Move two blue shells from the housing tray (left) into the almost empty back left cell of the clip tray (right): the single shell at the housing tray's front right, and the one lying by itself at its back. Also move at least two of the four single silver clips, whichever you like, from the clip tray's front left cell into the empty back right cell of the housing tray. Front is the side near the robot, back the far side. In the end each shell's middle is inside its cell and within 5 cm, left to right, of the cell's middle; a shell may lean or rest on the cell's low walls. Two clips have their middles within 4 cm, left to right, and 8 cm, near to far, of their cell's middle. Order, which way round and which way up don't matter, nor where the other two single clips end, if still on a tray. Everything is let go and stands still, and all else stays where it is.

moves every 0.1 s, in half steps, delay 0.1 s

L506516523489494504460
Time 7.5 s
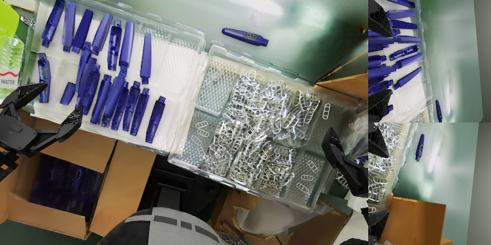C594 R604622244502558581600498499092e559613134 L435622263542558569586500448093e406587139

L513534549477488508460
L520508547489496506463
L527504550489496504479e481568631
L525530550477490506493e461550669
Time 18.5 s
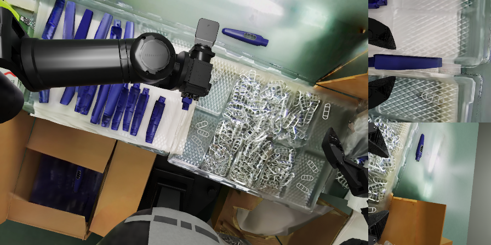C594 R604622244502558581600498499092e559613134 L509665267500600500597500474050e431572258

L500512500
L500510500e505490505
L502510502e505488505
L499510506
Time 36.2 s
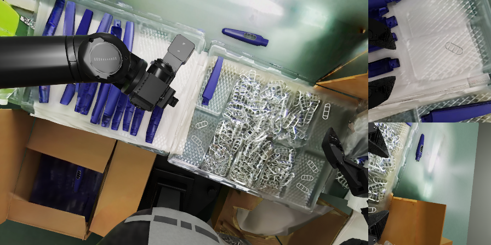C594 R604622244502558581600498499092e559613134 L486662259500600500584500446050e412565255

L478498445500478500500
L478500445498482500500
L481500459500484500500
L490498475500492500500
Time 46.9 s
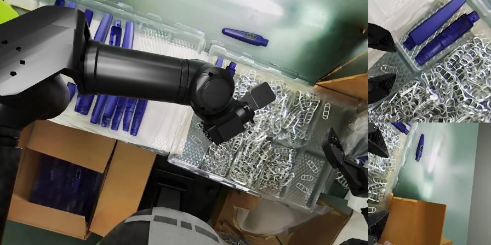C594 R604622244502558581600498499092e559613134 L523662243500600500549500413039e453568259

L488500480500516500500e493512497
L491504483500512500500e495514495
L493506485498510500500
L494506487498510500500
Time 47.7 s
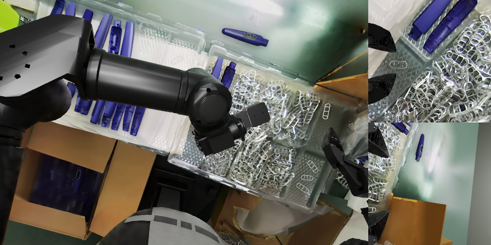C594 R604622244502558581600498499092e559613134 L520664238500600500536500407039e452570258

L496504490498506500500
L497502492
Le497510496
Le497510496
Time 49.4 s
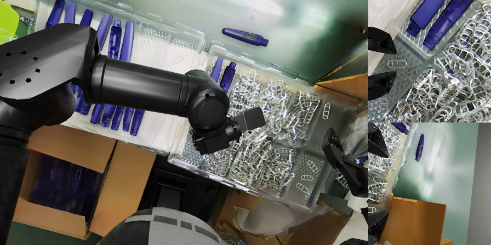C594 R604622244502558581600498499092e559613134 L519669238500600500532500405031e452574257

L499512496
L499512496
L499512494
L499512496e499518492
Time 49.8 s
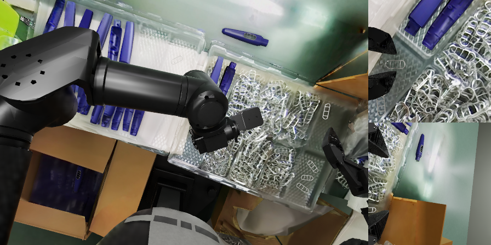C594 R604622244502558581600498499092e559613134 L519671238500600500532500405031e452575256

L499512496e498518490
L501510496
L502506498
hold
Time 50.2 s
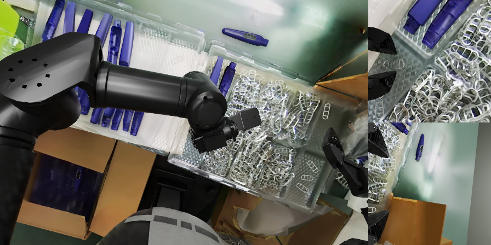C594 R604622244502558581600498499092e559613134 L519673237500600500531500405031e452577255

L501500496
L501500496
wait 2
L502498498500500500476
L502498498500500500476
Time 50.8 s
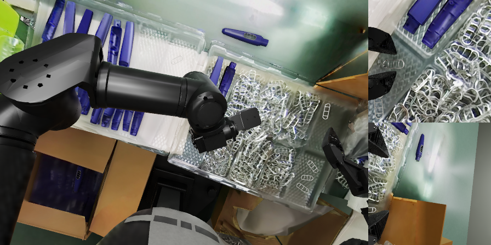C594 R604622244502558581600498499092e559613134 L519673237500600500531500405025e452577255

L500500500500500500482
L500500500500500500493
L500500500500500500493
L500500500500500500493
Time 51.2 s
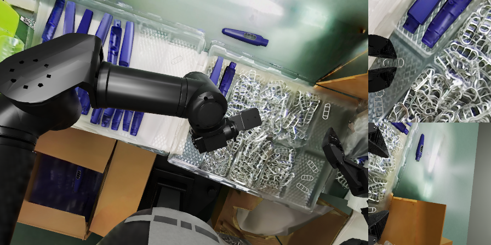C594 R604622244502558581600498499092e559613134 L519673237500600500531500405015e452577255

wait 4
L498476500
L498450502
L486442537
L471444566
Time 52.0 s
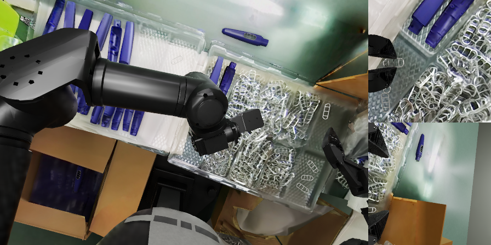C594 R604622244502558581600498499092e559613134 L518666238500600499531499405015e450574257

L461466578
L464486571
L465496567
L465496569
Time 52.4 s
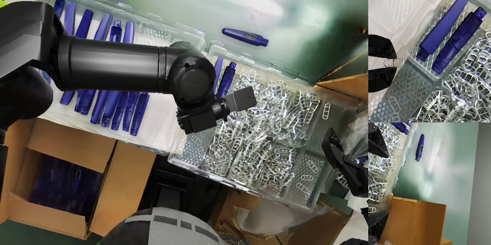C594 R604622244502558581600498499092e559613134 L510662252500600499531500405015e443569260

L465496569
L463496567
L465498567
L465500569
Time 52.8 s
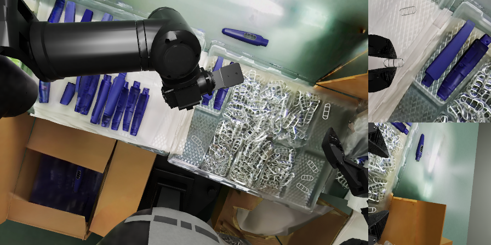C594 R604622244502558581600498499092e559613134 L503662265500600500530500405015e439566261

L465500565
L479498540e492466510
L487512529e500468510
L481524530
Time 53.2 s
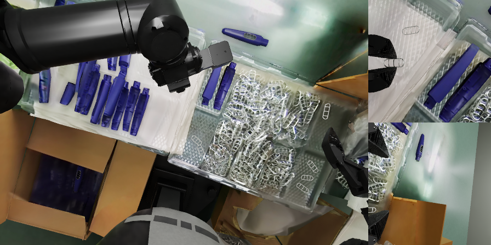C594 R604622244502558581600498499092e559613134 L499663274501600500531499405015e437564261

L478526526
L485520521
L489518516
L493518507e505488503
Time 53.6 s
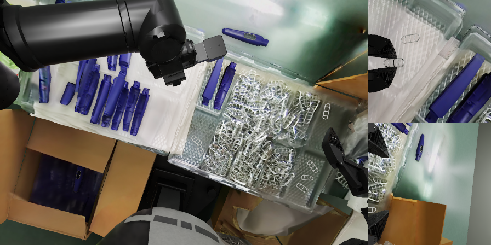C594 R604622244502558581600498499092e559613134 L496667278500600500531500405015e437562262

L496516503e507488503
L495512505
L497512505
L498512502
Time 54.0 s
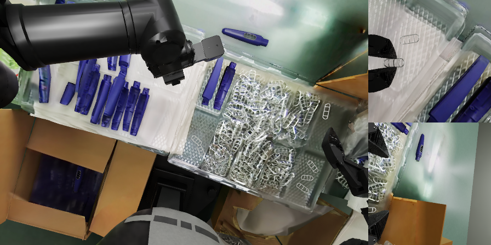C594 R604622244502558581600498499092e559613134 L495670279500600500531500405015e438562262

L498512498
L498512500
L498508500
L498504500e505492503
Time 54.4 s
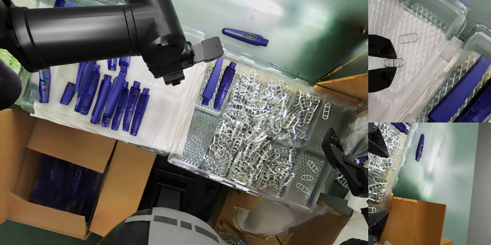C594 R604622244502558581600498499092e559613134 L495672278500600500531500405015e438562262

Le505490503
L499500504
hold
hold
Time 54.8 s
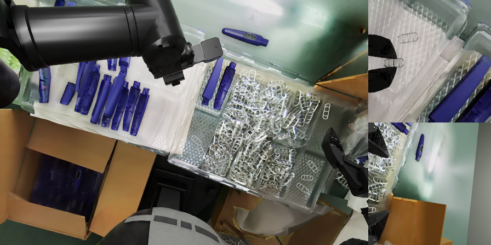C594 R604622244502558581600498499092e559613134 L495673278500600500531500405015e439561262

hold
hold
L500498500500500500540
L500498500500500500540
L500476500500500500539
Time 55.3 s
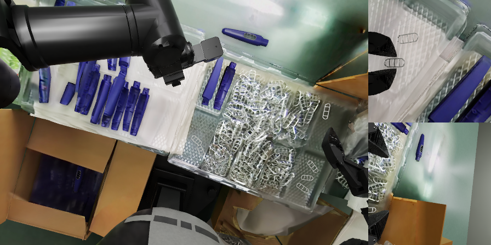C594 R604622244502558581600498499092e559613134 L495672279500600500531500405040e438560262

L500454500500500500521
L491426506500500498509
L479408506
L461404511
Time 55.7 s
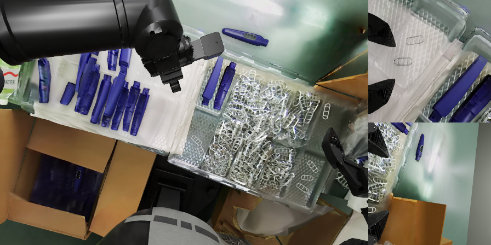C594 R604622244502558581600498499092e559613134 L492660278500600498532499405060e433555263

L451408511
L451424509
L461436507e460444495
L478466504e481460497
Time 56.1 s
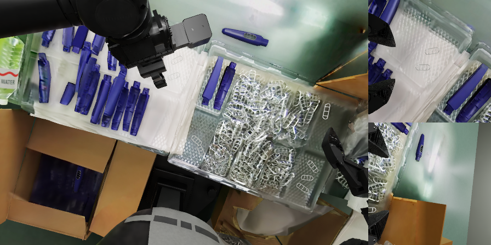C594 R604622244502558581600498499092e559613134 L484644279501600498532498405060e425546263

L491490506
L498502498
hold
hold
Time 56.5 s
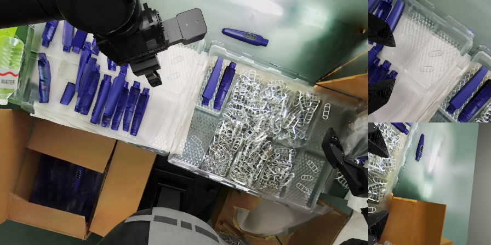C594 R604622244502558581600498499092e559613134 L482642280501600499532499405060e423542263

hold
hold
hold
hold
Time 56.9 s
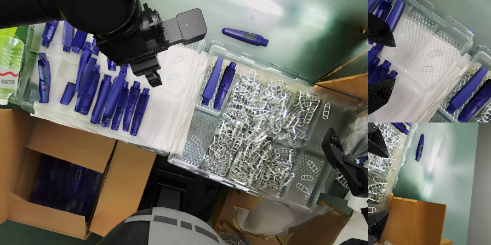C594 R604622244502558581600498499092e559613134 L483642280501600499532499405060e423542263

hold
hold
hold
hold
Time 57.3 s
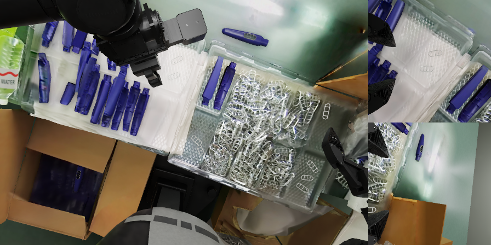C594 R604622244502558581600498499092e559613134 L483642280501600499532499405060e423542263

hold
hold
hold
hold
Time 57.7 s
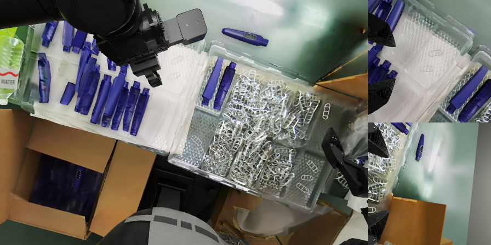C594 R604622244502558581600498499092e559613134 L483642280501600499532499405060e423542263

done
